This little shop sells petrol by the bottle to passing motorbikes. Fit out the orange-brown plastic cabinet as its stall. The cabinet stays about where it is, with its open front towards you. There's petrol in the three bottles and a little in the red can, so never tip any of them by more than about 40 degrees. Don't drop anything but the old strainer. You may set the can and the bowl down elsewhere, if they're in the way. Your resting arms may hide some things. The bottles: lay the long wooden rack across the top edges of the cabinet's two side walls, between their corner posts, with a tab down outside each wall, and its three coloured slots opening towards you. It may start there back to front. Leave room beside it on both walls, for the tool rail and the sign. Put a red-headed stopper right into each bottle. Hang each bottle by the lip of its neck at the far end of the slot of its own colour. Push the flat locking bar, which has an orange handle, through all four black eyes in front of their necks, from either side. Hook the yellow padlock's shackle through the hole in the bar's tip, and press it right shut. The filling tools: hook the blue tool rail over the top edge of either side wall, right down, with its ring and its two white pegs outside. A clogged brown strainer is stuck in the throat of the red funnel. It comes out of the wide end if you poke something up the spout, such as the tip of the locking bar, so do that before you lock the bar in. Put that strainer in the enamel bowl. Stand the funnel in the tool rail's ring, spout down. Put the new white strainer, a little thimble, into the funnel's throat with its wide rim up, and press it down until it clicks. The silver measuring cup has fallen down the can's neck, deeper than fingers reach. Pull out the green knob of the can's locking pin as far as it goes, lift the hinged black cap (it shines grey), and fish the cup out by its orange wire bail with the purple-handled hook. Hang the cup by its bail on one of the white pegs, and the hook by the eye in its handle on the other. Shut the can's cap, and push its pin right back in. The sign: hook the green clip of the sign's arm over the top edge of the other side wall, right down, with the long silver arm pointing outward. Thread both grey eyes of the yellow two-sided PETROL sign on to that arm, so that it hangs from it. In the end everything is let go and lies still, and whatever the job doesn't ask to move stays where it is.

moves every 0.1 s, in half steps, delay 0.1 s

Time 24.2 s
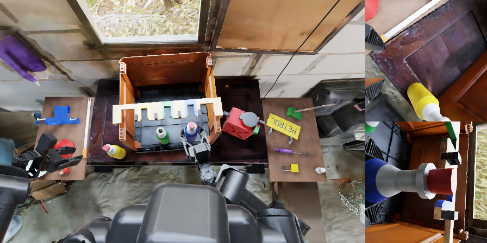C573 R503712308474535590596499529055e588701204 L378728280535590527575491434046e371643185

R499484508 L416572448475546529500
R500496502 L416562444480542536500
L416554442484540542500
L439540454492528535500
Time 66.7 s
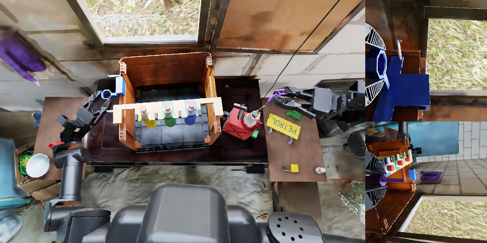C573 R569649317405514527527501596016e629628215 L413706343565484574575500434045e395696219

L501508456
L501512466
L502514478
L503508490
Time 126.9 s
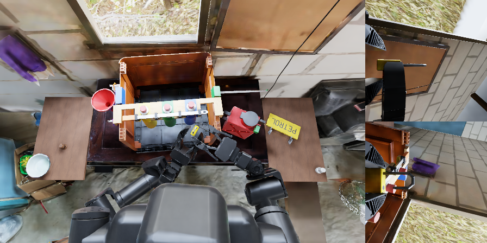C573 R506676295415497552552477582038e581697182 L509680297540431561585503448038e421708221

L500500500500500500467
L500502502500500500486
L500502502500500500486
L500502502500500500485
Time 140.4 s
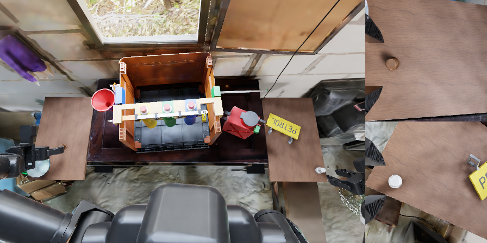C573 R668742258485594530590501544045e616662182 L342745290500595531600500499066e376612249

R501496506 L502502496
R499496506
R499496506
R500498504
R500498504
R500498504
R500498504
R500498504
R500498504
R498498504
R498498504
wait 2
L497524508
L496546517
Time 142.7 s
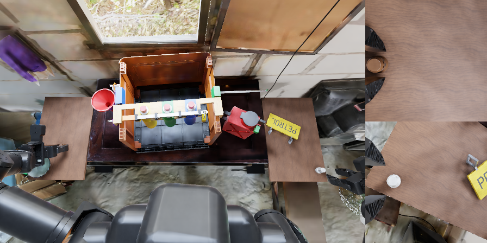C573 R667742258485594530590501544045e616662182 L341759294500595530600500499034e374625251

L500500504500500500472
L500500502500502500476
L500500502500502500477
L502500502500500500477
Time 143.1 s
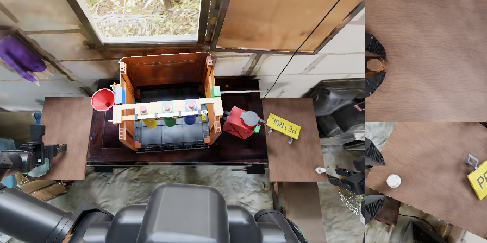C573 R667742258485594530590501544045e616662182 L341759294500595531600500499024e373624250

L502484500
L500466500
L498454504
L500454504
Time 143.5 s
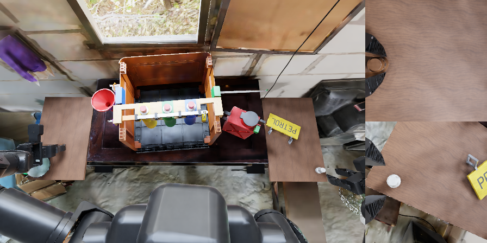C573 R667742258485594530590501544045e616662182 L341755294500595531600500500024e374621250

L479454490502502498490
L457454476502502496479
L433458451502496498480
L423464433502492498480
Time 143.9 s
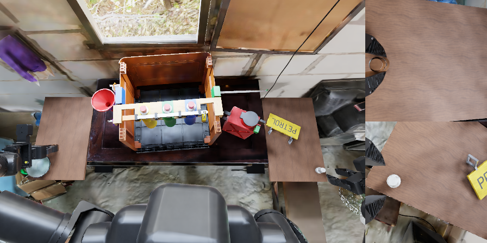C573 R667742258485594530590501544045e616662182 L336746291503595531600497499022e374615247

L423480413
L427488411500498504490e479506452
L445504429499504506490e482516462
L457514456499506506490
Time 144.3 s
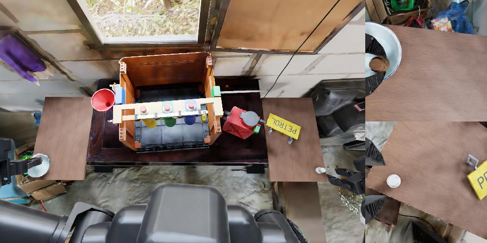C573 R667742258485594530590501544045e616662182 L322743274502595531600498502022e371616240

L476510482500506504490
L491504491
hold
hold
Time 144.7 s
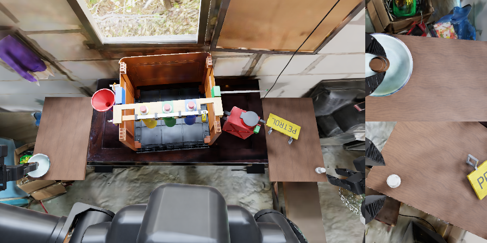C573 R667742258485594530590501544045e616662182 L318744270501595531600500500022e369619237

hold
R497522508 L500516500
R492542519 L500534500
R486556518 L502544500
R487558515 L502542502
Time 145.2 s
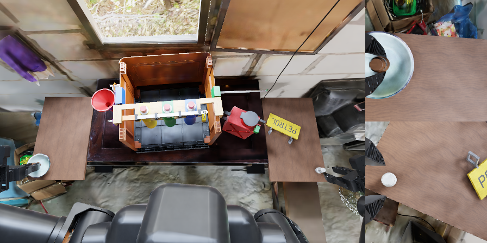C573 R667747261485594531590500544045e617664184 L318749270501595531600500499022e368622236

R491542509 L502542502
R494526505 L502542502
R498512502500500500460 L500524502500500500514
R498506498500500500460 L498508502500500500512
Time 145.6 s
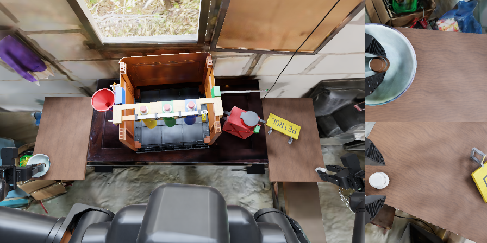C573 R665753263485594530590500544041e617666187 L319756270501595531600500499022e367629233

R500500500 L500500500500500500510
R500500500500500500515 L500500500
R500500500500500500515
R500500500500500500513
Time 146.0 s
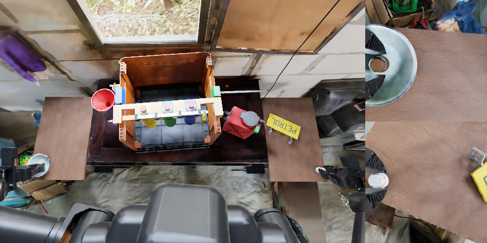C573 R665754263485594530590500544027e617666187 L319756270501595531600500499032e367629233

R500500500500500500506
hold
hold
hold
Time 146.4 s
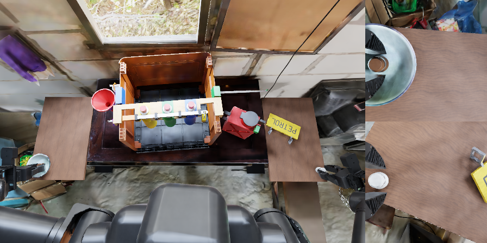C573 R665754264485594531590500544036e617666188 L319756270501595531600500499032e367629233

R500502498500500500464 L499478494
R500506498500502502464 L499458486
R500506498500502502473 L498444482
R500504496500500500479 L502442478
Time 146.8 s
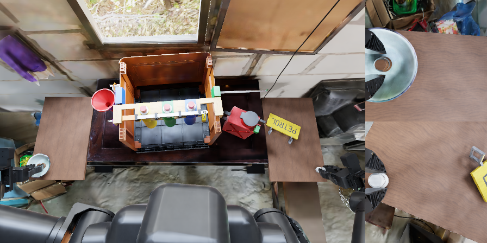C573 R666754264485594531590500544022e617666188 L319751268501595531600500498032e368624235

R498488496500500500479 L527438491508502495500
R497470494498500500479 L553436507519504490500
R500458496 L586434519524510483500
R500458498 L605428527526514479500
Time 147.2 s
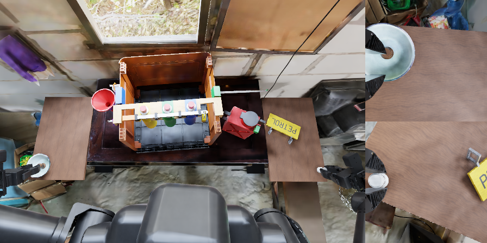C573 R665750264485594531590500544022e617665186 L326738268507592539600495495032e370613235

R472456501505488512490 L614426537526518477500
R444454502510478523490 L614428537526518477500
R416446501511474527490 L615430539528522477507
R394438501509472529490 L614430537530524477507
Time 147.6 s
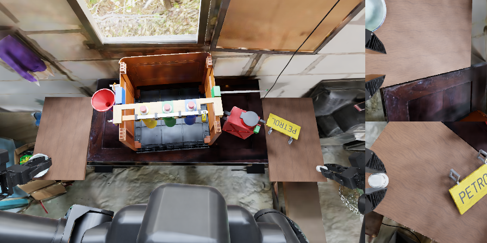C573 R657740264471590533584508553022e617663184 L350724276527580553596481479033e373604233

R380432506507472531490 L611430539530528475508
R382432508507474531490 L611428539529530473505
R380432510507476531490 L609430541531530473506e491506467
R380432510505476532490 L611430541533532470505e487514469
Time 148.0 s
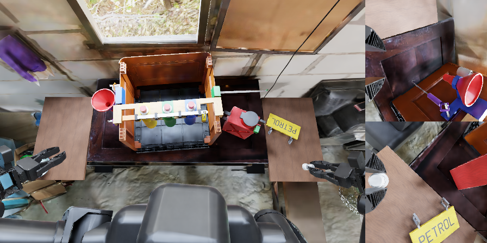C573 R633726266445578529569522569022e615662180 L373710283553561559584471454041e373602229

R379432512503478530490 L609428543533534470506
R379432512503480530490 L609428541533536470500
R377432515503480530490e510480501 L609428539535536468505
R379434516501482530490e515478509 L607428539535536468500
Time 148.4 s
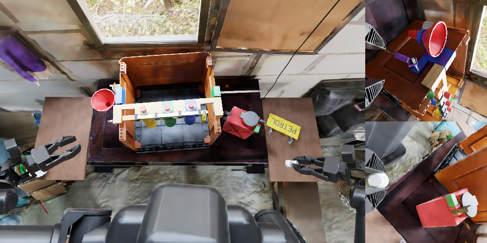C573 R607711269425562522551534579022e615662179 L396696290578534553562468428047e370608224

R379440516499484528490 L605428540537536470500
R377440519501486528490 L602428538537536470500
R373440521501486526490 L602430536535536468500
R374440523501488526490 L602430536535536468500
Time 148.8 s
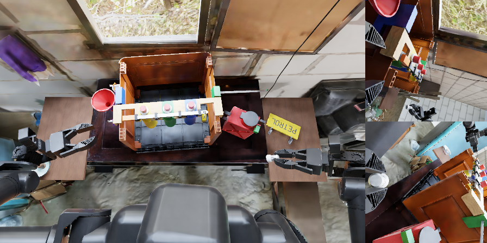C573 R582698273412545514535543583022e617661182 L418682296594503534534477409050e366622223

R374444525500490524490 L600432532535532468500
R374448525500492524490 L596432530535530468500
R372450525502492522490 L577446522528522475500
R372452525502494520490 L556456518520514482500
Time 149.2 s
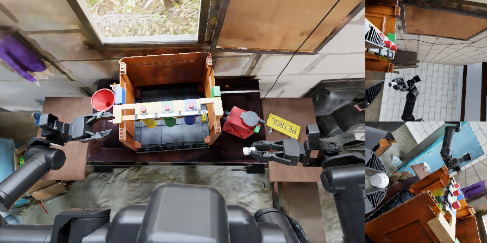C573 R557686279405528509522547585022e618665190 L438671301597478509507494400050e366647223

R372456527500496518490 L527476509509506491500
R372460527500498518490 L507488505
R376462525502498516490 L498496502
R378464525501498514490 L500496502
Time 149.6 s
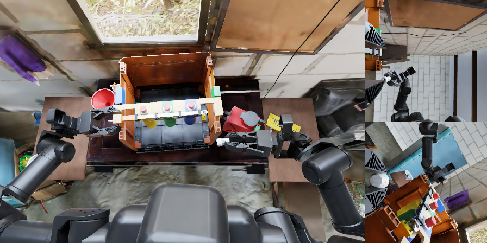C573 R531678286402516509516549585022e620669202 L443667303596472503503499400050e368656225

R382466524503498512490
R382468524503500512490e464558584
R378468527503500512490e440578586
R372466525501500512490
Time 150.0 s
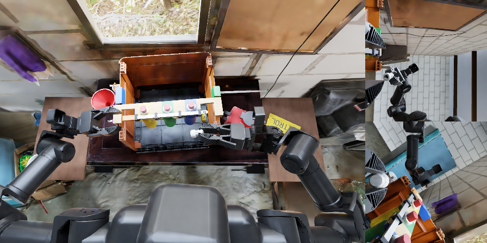C573 R507672292401508511514549586022e615677219 L443667303596472503503499400050e368656225

R370466527503500510490
R368468528503500510490
R367468532503500508490
R364470530501500506490
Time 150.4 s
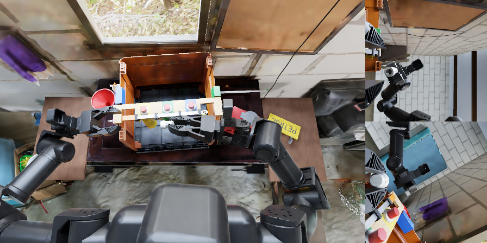C573 R481665299401501513512548587022e598691237 L443667303596472503503500400050e368656225

R392476523500500504490e396530561
R419484514500500504490e417520539
R459494512
R486498501
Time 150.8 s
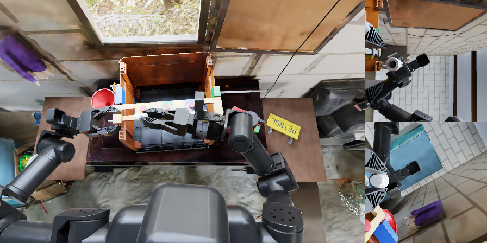C573 R462661304401498514512548587022e580696248 L443667303596472503503500400050e368656225

R498502502
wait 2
L516496500
L530490501
L540488498500500502500
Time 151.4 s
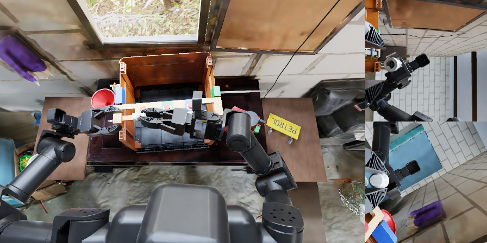C573 R461661304401498514512548587022e579696249 L445666304596472504504500400050e368656225

L540490500
L540490498
L540490498
L532492497
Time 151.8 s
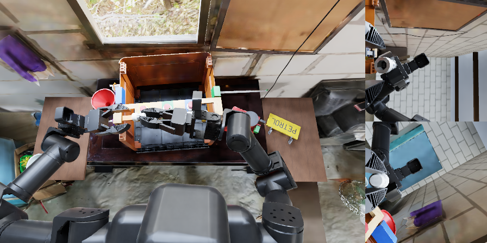C573 R461661304401498514511548587022e579697249 L453664304596473504504500400050e368657226

L522494498
L512500499500502500460
L506502499500502500460
L502504500498500500460
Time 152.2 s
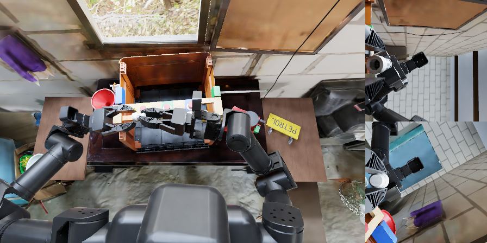C573 R461661304401498514511548587022e579697249 L457662304596472504504500400035e369658226

L500504500498500502473
L500504500500500502473
L500504500500500500473
hold
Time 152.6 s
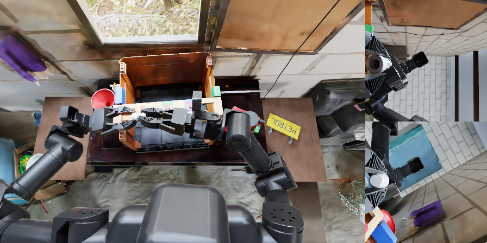C573 R461661304401498514511548587022e579697249 L457662304596472503504500400028e369658226

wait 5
R500498498500500500514
R500498498500500500513
R500498500500500500511
hold
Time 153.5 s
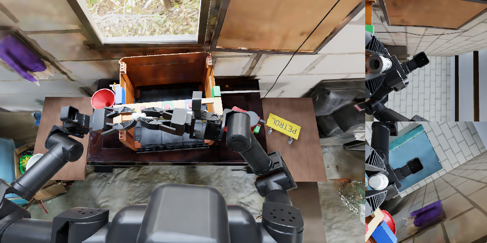C573 R461661304401498514511548587031e579696248 L457663304596473503504500400028e369658226

R520500498
R540502496
R552504497 L477494490502506518490
R552504495 L456488482504510538490
